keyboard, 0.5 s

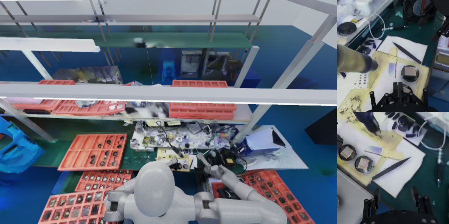R 253 1202 382, -35 82 46, 80 1 60, 59. L 87 1225 405, 79 50 37, 42 2 -91, 2. Camera 1276, -1 76 65, 100 1 0

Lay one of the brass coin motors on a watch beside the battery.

L> a79 f11 w45 q38 z13
